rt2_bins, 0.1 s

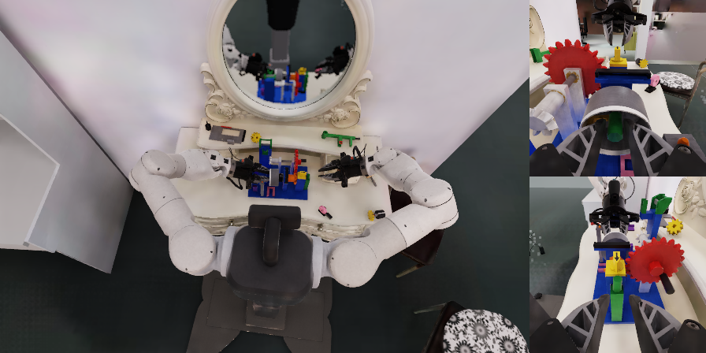R 406 -195 143, 2 88 -48, 100 -2 0, 25. L 407 18 98, 0 -94 -34, -100 -1 2, 21. Camera -199 12 1242, 47 2 -88, 6 -100 1

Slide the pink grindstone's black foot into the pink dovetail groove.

0 128 128 128 128 128 128 177 128 128 128 128 128 128 163
